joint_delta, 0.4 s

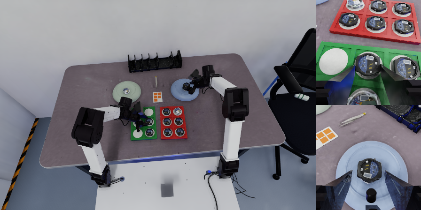R joints 2 124 94 -25 -29 -37, 528 -197 71, 46 51 -73, 74 -67 0, 60. L joints -18 105 54 -16 39 57, 315 84 24, 8 -70 -71, -99 -12 1, 45. Camera -169 34 919, 55 -2 -83, -6 -100 -1

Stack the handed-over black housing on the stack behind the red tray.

R497452493394433377501 L498503572403509541487
